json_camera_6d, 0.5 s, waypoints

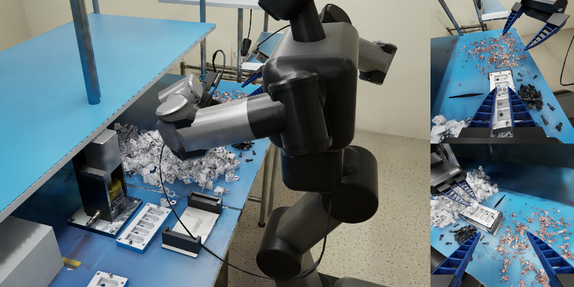R 123 -200 1475, -80 55 23, -11 -52 85, 102. L 4 -117 1377, 38 11 92, 88 26 -39, 24. Camera 755, 0 -84 -54
{"right": {"position": [0.123, -0.200, 1.475], "rotation": [-0.586, -0.659, -0.473, -0.105, -0.516, 0.850], "gripper": 0.102}, "left": {"position": [0.004, -0.117, 1.377], "rotation": [0.279, -0.960, 0.003, 0.883, 0.255, -0.395], "gripper": 0.024}}

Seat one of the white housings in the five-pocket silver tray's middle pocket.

{"right": {"position": [0.123, -0.200, 1.475], "rotation": [-0.586, -0.659, -0.472, -0.105, -0.516, 0.850], "gripper": 0.102}, "left": {"position": [-0.001, -0.098, 1.400], "rotation": [0.293, -0.954, 0.067, 0.892, 0.247, -0.380], "gripper": 0.017}}
